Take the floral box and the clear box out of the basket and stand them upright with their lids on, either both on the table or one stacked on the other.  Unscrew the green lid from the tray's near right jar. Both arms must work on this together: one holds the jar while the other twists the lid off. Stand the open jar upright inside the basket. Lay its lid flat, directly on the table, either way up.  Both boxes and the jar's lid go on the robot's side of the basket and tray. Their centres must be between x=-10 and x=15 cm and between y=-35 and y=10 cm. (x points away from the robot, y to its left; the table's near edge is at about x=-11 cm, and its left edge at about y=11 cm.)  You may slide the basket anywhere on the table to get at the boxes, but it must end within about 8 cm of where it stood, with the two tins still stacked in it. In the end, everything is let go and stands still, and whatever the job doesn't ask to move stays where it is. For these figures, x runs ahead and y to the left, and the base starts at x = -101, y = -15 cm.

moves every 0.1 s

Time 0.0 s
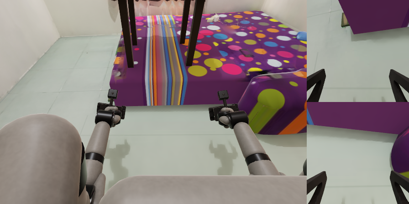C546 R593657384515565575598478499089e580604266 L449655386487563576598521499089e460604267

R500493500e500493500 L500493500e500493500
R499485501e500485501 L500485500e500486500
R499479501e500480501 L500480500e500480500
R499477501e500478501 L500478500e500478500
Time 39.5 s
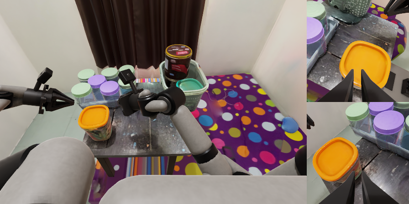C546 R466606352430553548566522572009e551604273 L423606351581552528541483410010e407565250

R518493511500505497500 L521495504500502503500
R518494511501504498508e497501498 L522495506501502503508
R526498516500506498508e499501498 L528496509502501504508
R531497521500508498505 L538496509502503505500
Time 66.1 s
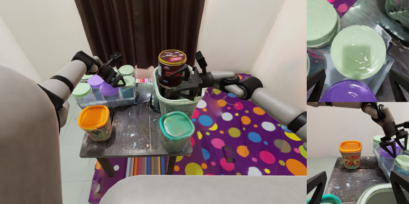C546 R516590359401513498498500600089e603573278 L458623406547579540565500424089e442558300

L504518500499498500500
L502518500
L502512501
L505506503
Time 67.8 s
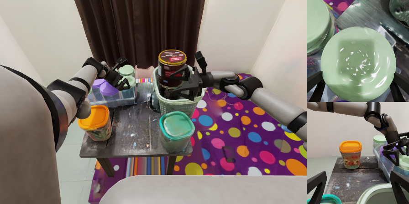C546 R516590359401513498498500600089e603573278 L462630409546579540567499426085e452559305

L500499500500500500460
L500499500500500500460
L500499500500500500460
L500486500
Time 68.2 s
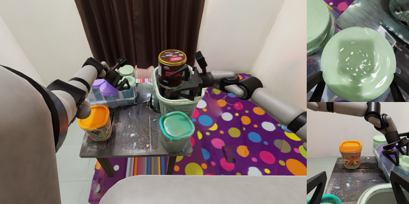C546 R516590359401513498498500600089e603573278 L462630408546579540567499426085e451558305

L500473500
L498452502501506500490
L498437505503512500490
L498431504502514501490
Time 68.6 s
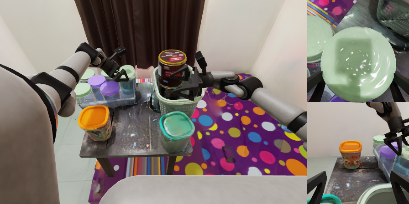C546 R516590359401513498498500600089e603573278 L463613408551579534558498419085e446552304

L499434503502515501490
L501437500502516501490
L500438498501515500490
L505449490501517500490
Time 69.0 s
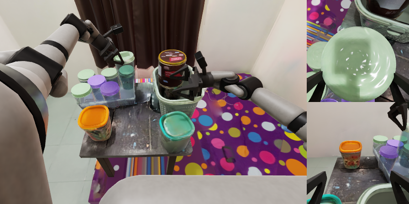C546 R516590359401513498498500600089e603573278 L463589407557579522538499407085e446541305

L511459483501518500490
L516476475501520500490
L515487473501519500490
L511495470500518500490
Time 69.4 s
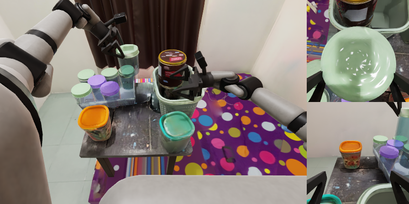C546 R516590359401513498498500600089e603573278 L470579397561579507510501401085e440538302

L513500467499518500490
L509501478499511500490e490493492
L509500478500511500490e491490492
L511496474501515499490
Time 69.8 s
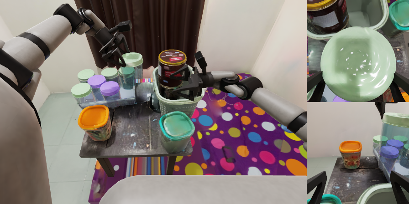C546 R516590359401513498498500600089e603573278 L475581386561579492489499401085e436537298

L509493481501511499490
L511497478500511500490
L515501470499516500490
L512499477499512499490e497490495
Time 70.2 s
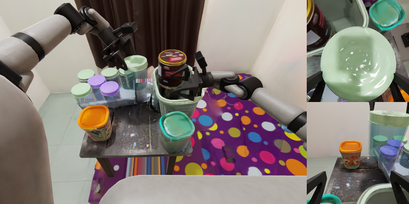C546 R516590359401513498498500600089e603573278 L480580376558579481470499405085e433537296

L510500479500510499490e498487495
L509496480501511500490
L510493482501511499490
L508495488500507499490
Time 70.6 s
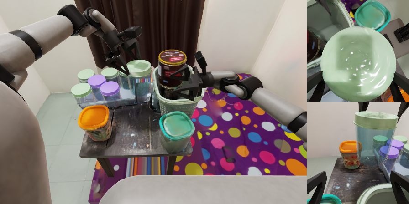C546 R516590359401513498498500600089e603573278 L484580369555579474457500410085e432534294

L506499488500506499490
L505499487500506500490e500488497
L507499486499506499490e502486498
L505496492500504499490
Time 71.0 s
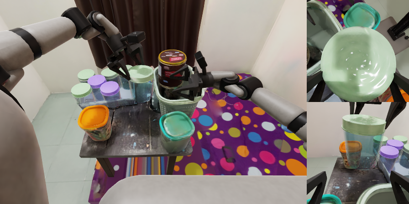C546 R516590359401513498498500600089e603573278 L486581364552579467449498414085e432531294

L504493496501503499490
L505496494501503499490
L505498492500504499490
L505498492500504499490e503490499
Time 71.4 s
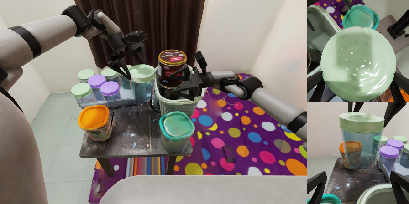C546 R516590359401513498498500600089e603573278 L487581362550579466445499417085e432530294

L504498494e504488499
L502496499
L502494502
L502497501
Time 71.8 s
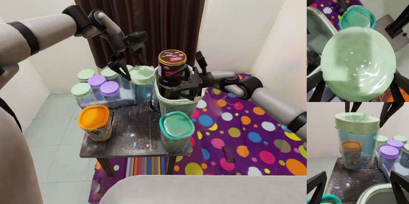C546 R516590359401513498498500600089e603573278 L487580361549580465443499418085e433528293

L502498500
L501498500
L502498500
L502498500
L502498500
L502498500
L502498500
L502498500
hold
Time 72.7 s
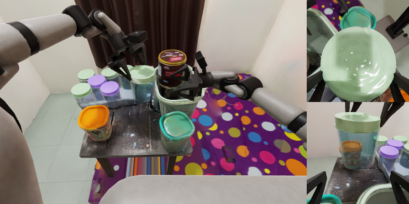C546 R516590359401513498498500600089e603573278 L488580361550579465444499417085e433528293

hold
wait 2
R485502499
R471503499
R468503497500499500500
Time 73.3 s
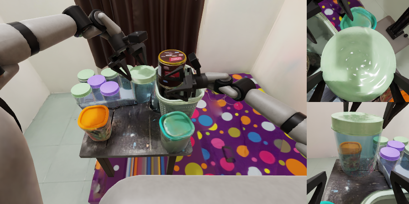C546 R510592359401512498498500600089e600575279 L488580361551579465444500417085e433528293

R469503498
R467502501 Le505492501
R474501499 Le506490502
R478500499 L500497502
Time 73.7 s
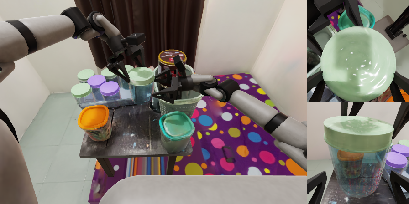C546 R498593358401512497497499600089e595579282 L486581360550579465444499417085e433526293

R478502501 L505495502
R472503499 L504497501
R473501498 L503498501
R483499500 L503498501
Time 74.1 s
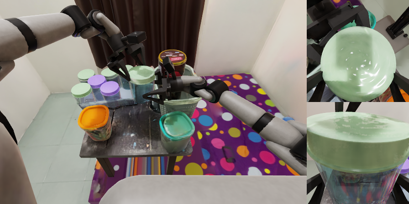C546 R489594358401512498498500600089e590580285 L487580360550579465444499417085e434525293

R493499501 L503498501e506494503
R499501501 L503498501e506494503
R500501500499500498460 L502497501
R500501500499500499460 L503497501
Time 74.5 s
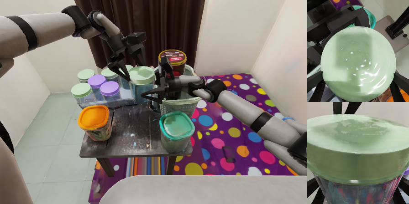C546 R489594358401512498498500600082e589580285 L487581360550579465444499417085e435524293

R499500500500500499460e498501500 L503498501
R499500500500500499460 L503497501
R499501500500500499460 L503498500
R500501500500507499490 L502497499500493500490
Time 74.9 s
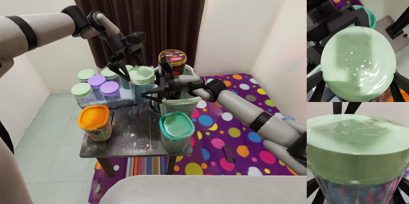C546 R489594359401513499499500600082e590581285 L487581361551579466446499416085e434523292

R500501501500514499490 L502496499500484500490
R500500502499517500490 L502494498500480499490
R500502501499517500490 L500495497500480499490
R501503500499517500490 L501496496499481500490
